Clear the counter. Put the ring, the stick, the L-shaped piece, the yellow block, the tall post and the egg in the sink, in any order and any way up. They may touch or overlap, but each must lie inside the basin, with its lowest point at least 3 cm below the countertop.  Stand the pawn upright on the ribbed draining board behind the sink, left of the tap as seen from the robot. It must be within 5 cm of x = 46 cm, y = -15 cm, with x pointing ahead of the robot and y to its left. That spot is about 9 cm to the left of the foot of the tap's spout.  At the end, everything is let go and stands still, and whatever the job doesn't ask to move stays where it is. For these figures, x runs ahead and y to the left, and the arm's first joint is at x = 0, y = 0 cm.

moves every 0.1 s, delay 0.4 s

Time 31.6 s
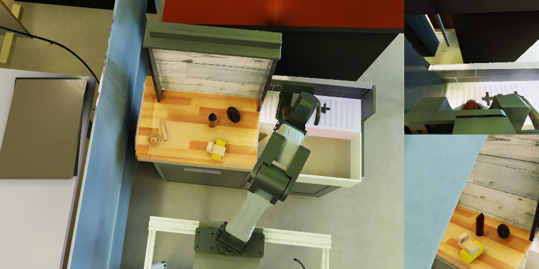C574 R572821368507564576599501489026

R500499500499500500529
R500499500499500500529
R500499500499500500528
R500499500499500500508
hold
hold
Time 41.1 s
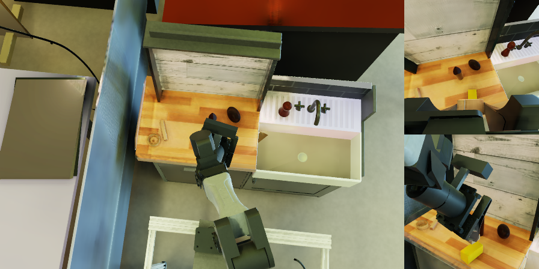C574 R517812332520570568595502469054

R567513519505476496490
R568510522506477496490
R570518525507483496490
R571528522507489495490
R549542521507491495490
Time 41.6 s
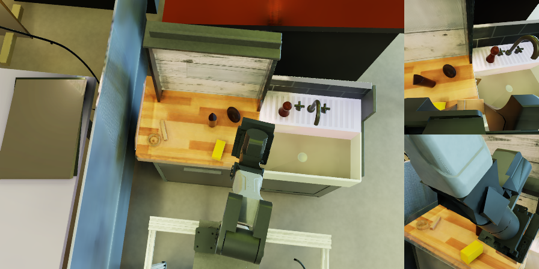C574 R545819333516572567597501476054

R528550521508491494490
R508550517507492496490
R500547514506493497490
R499536509505495498490
R497528506503495499490
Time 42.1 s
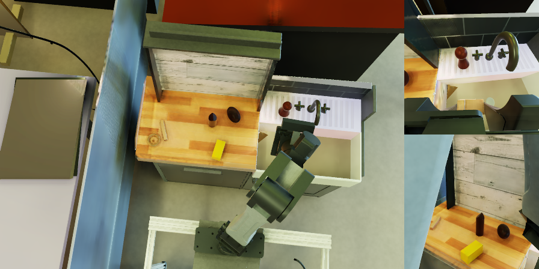C574 R574832338513571569598500482054

R497517505503495500490
R496510504503496500490
R496505504503496500490
R496504503503496500490
R495504502502496500490
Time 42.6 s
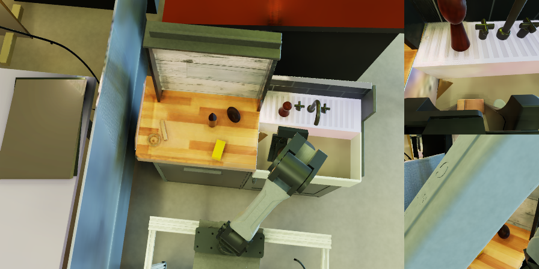C574 R573851338510573568599501485054

R495505502502496500490
R495505501502496501490
R495505501502497501490
R495504501501497501490
R498502501
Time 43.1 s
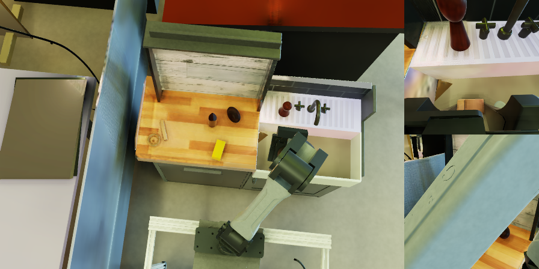C574 R573852338510572569599501486054

hold
hold
hold
hold
R500499499499501500518
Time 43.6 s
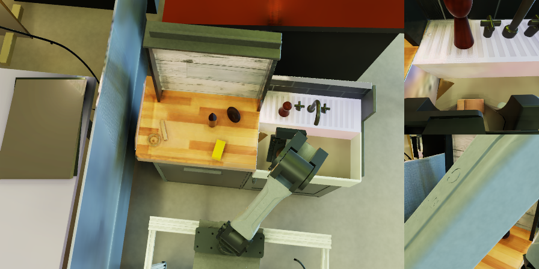C574 R572853339507571570599502488054

R500497498499501500518
R498496497498501501517
R497494495498501502500
R493486491496500503500
R490478488494500505500
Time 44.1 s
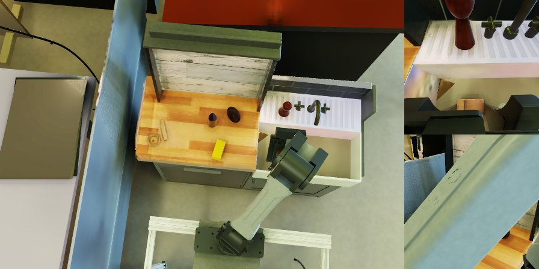C574 R572853339507571571599502489062

R486459484493501506500
R482447481491502507500
R472439477491505506492
R464438474490509505492
R450451468491514505500
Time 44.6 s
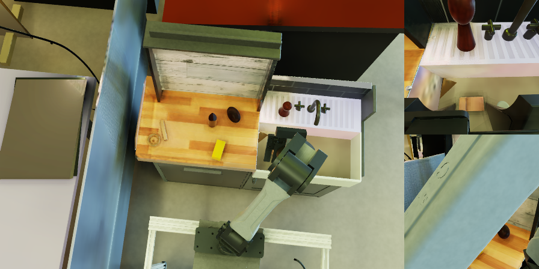C574 R571849338505572569599503489070

R443463464492518504500
R436479458492521504500
R435488456492522503500
R437491460495522502500
R441492463497521501500
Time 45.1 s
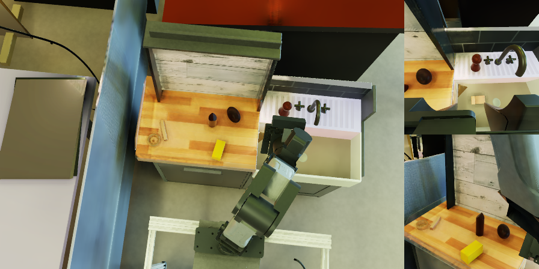C574 R562820337509570571599501487063

R447496472500519501500
R454499479502517502500
R469511479499514501500
R479519478495510499500
R493519482494508498500
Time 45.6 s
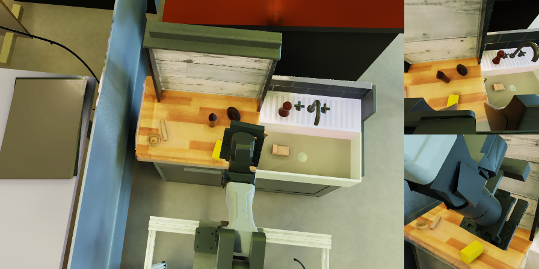C574 R530809330513569571598503479063

R500518485494506497500
R506511488497506497500
R507507490498505498500
R508506491499505498500
R508506491498504498500
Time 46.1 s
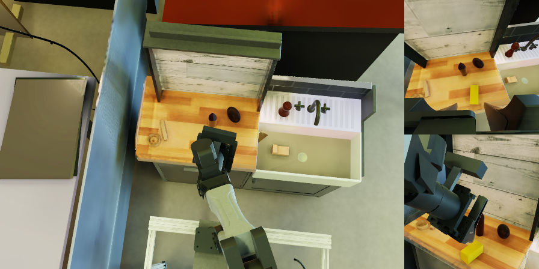C574 R513811327514569571597505476063

R508506491498504498500
R508505492498503498500
R507505492498503498500
R505503494
R503500497
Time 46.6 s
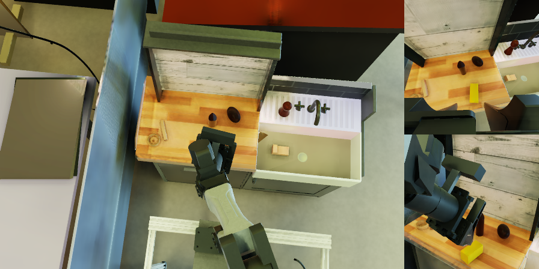C574 R513812326515570570597504475063

hold
hold
hold
hold
hold
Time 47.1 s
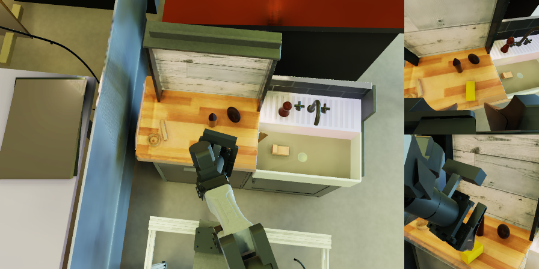C574 R515813324519571568596502472063

R499497521506499502500
R499495542511498503500
R501506549512499503500
R501513550512500503500
R497517537509499503500
R495520525507498503500
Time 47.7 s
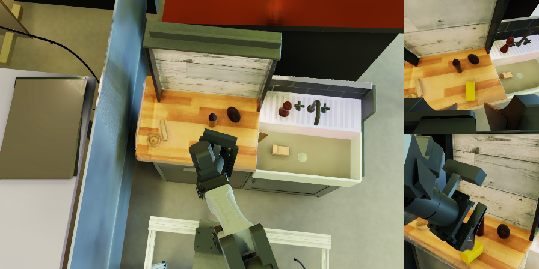C574 R516814325519570568596502471063

R494516516504497502500
R496517508501497501500
R498513503
R499511501499498501500
R498506501
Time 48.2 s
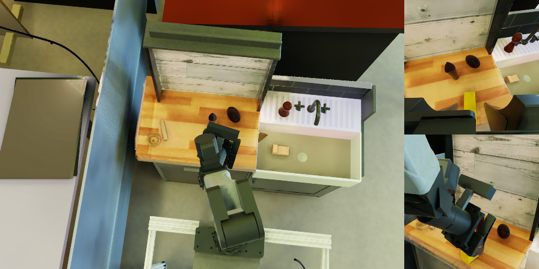C574 R518825333521570569595502468063

R498503503
R498502504
R498502504
R498502504
R498502503
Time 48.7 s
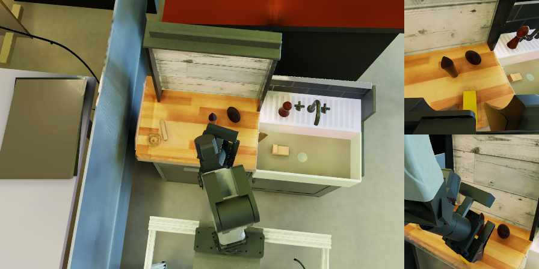C574 R518829333522571567595501469063

R498501503
R498500503
hold
hold
hold
hold
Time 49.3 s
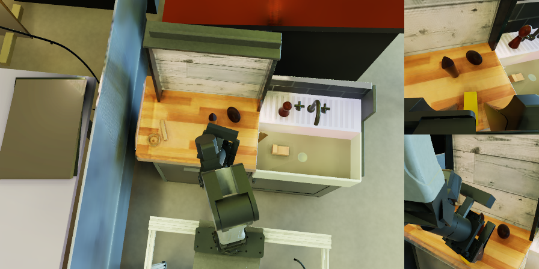C574 R518830333520571568595502470063

R501501498499500499460
R502502495498500499460
R502490490496500498460
R501479484493500498473
R500468490497500499476
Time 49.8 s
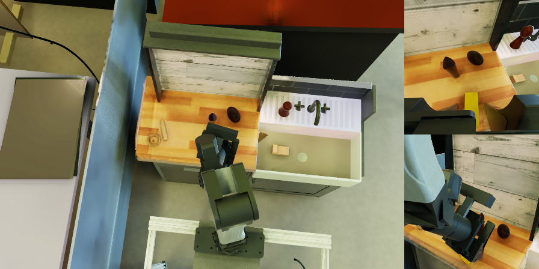C574 R517830334519571568595503470056

R498463500502501500476
R499477500501501500476
R500491496
R501499493497501499490
R500499495
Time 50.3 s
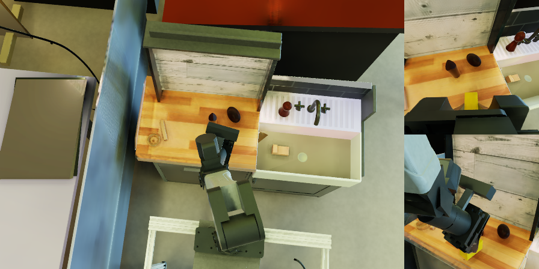C574 R518823332519571568596503471026

R500497497
R499497499
R499496500
R500496501
R501496502
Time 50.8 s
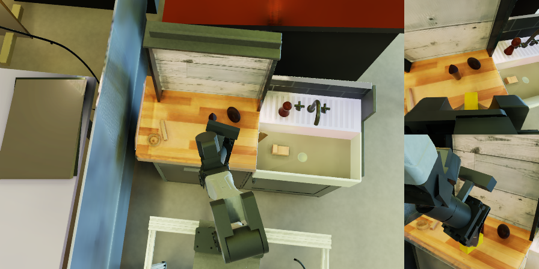C574 R518819332519571568596502471026

R501497503
R500498502
hold
hold
hold
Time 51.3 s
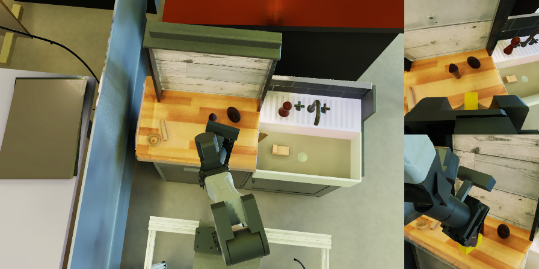C574 R517819332519571568595502470026

R510500504501493499490
R519500507502487499490
R539503508502483499490
R552508505501480498490
R563506506501480497490
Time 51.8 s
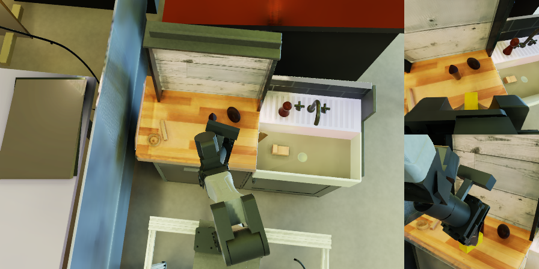C574 R517818332520571568595502470026

R566504510502479497490
R565506508501479499490
R564506508501480500490
R564508507501481500490
R563512503500482501490
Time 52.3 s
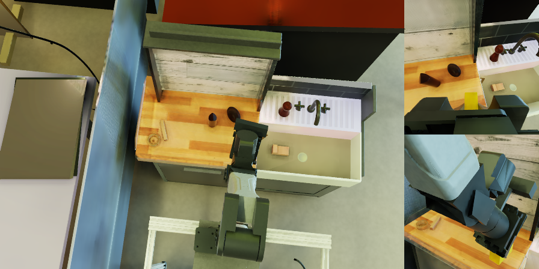C574 R541820333517571568597501474025

R562524503499487501490
R563534503500492501490
R545546510503493498490
R530552516506493495490
R511552513506493495490
